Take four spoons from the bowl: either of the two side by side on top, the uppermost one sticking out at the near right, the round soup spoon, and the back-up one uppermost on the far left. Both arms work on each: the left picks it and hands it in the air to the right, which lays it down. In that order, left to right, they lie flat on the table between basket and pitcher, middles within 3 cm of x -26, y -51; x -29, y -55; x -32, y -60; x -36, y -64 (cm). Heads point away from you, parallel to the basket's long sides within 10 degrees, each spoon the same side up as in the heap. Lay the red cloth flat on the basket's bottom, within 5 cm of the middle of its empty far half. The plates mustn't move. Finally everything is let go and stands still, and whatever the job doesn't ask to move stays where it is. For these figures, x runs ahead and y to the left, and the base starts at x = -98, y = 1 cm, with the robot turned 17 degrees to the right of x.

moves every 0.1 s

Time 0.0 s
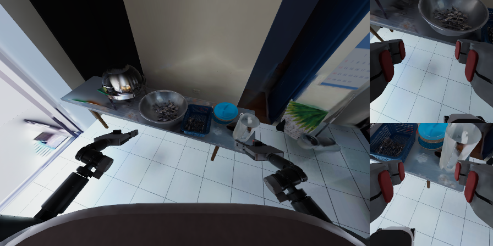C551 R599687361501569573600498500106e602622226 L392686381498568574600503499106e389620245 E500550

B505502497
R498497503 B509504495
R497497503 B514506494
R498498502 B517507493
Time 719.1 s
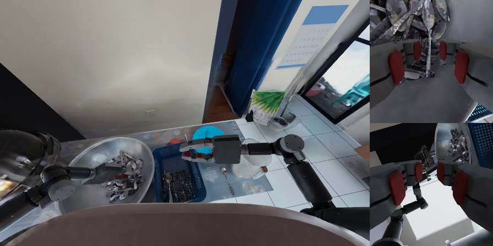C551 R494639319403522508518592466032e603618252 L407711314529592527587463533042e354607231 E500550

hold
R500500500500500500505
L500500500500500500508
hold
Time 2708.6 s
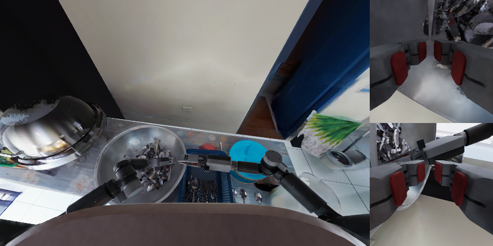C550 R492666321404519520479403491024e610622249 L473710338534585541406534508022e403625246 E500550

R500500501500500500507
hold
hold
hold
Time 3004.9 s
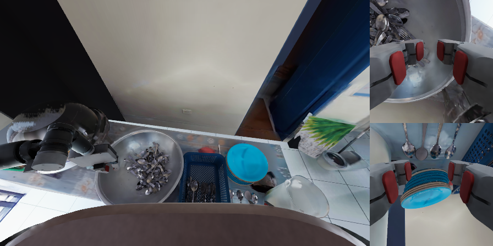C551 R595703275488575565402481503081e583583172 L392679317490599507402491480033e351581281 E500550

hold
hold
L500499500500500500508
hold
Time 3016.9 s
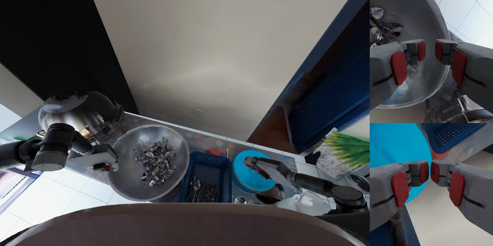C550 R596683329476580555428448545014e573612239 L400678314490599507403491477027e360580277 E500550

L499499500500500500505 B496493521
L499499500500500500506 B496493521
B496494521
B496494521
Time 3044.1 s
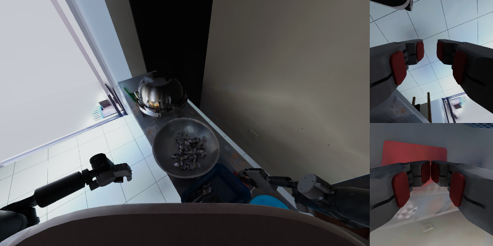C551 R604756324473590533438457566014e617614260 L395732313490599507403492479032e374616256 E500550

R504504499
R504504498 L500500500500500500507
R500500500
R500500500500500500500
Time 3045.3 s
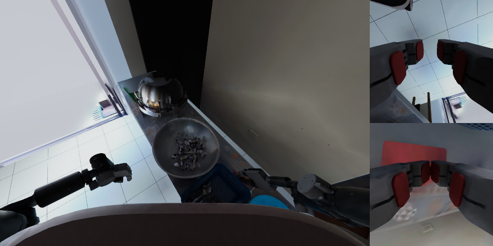C551 R603756324472590533438457566014e617613260 L395732313490599507403492479034e374616256 E500550

hold
hold
L499501500500500500505
L500501500500500500506
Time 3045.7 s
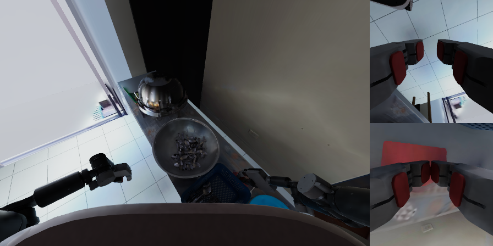C551 R603756324473590533438457566014e618613260 L395732313490599507403491479033e374616256 E500550

hold
hold
L500501500500500500508
hold
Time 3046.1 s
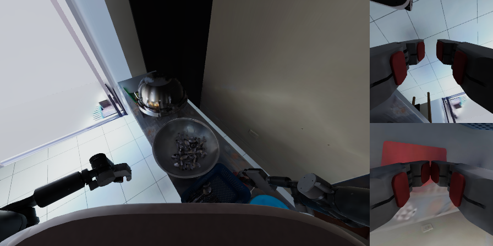C551 R603756324473590533438457566014e618613260 L395732313490599507403491479027e374616256 E500550

hold
L500501500500500500508
hold
hold
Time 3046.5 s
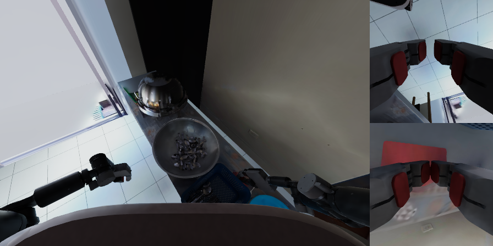C551 R603756324473590533438457566014e618613260 L395732313490599507403491479023e374616256 E500550

L500501500500500500506
L500501500500500500505
hold
L500500500500500500505
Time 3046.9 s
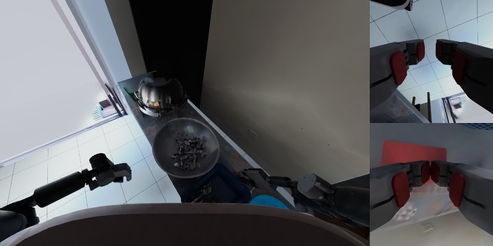C551 R603756324473590533438457566014e618613260 L395732313490599507403491479031e374616256 E500550

L500500500500500500506
hold
hold
L500501500500500500506
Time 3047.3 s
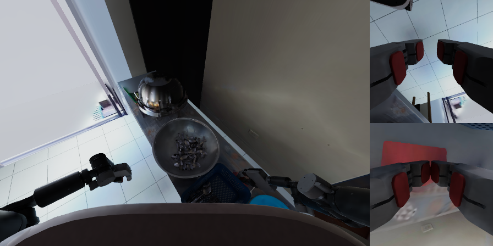C551 R603756324473590533438457566014e618613260 L395732313490599507403491479031e374616256 E500550

hold
hold
L500501500500500500508
hold
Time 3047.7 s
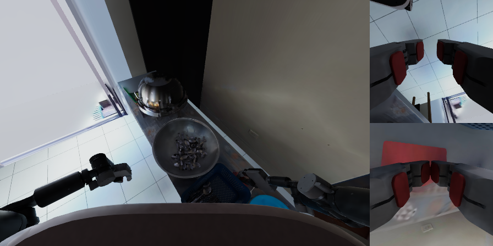C551 R603756324473590533438457566014e618613260 L395732313490599507403491479033e374616256 E500550

hold
L500500500500500500506
L500501500500500500506
hold
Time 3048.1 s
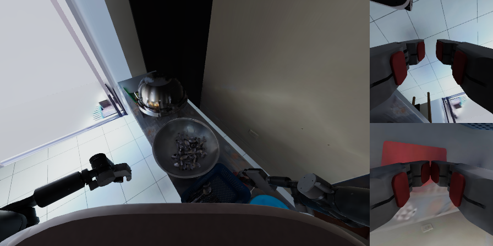C551 R603756324473590533438457566014e618613260 L395732313490599507403491479026e374616256 E500550

hold
L500500500500500500508
hold
hold
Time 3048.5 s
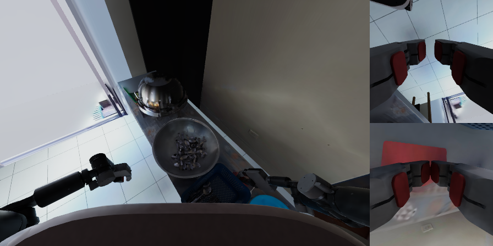C551 R603756324473590533438457566014e618613260 L395732313490599507403491479024e374616256 E500550

L500501500500500500508
hold
hold
L500501500500500500506
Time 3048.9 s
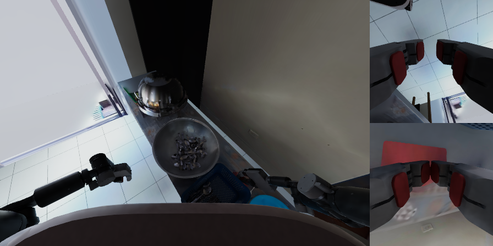C551 R603756324473590533438457566014e618613260 L395732313490599507403491479031e374616256 E500550

hold
hold
hold
L500500500500500500509
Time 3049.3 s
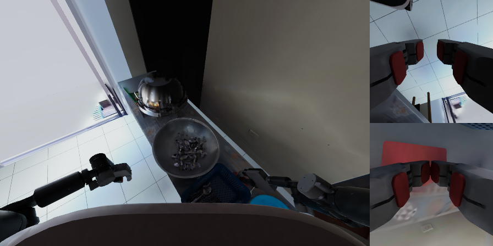C551 R603756324473590533438457566014e618613260 L395732313490599507403491479032e374616256 E500550

hold
hold
L499501500500500500507
hold
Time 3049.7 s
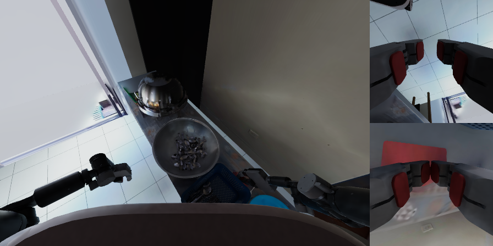C551 R603756324473590533438457566014e618613260 L395732313490599507403491479028e374616256 E500550

hold
L500501500500500500506
L500501500500500500506
hold
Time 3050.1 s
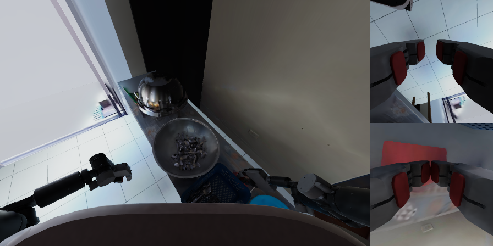C551 R603756324473590533438457566014e618613260 L395732313490599507403491479027e374616256 E500550

hold
L501501500500500500508
hold
hold
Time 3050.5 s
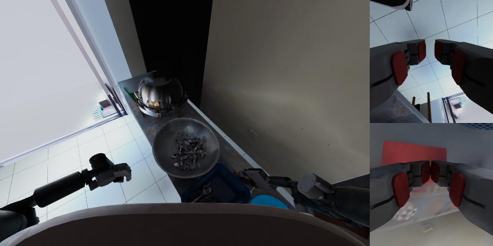C551 R603756324473590533438457566014e618613260 L395732313490599507403491479027e374616256 E500550

L500500500500500500506
L500500500500500500506
hold
L500501501500500500505
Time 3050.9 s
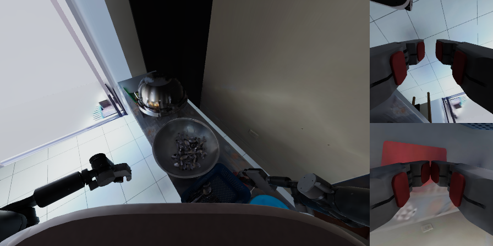C551 R603756324473590533438457566014e618613260 L395732313490599507403491479031e374616256 E500550

L500501500500500500506
R504494499
R507488499500500499500
R509483499499501498500 L500498500500500500509
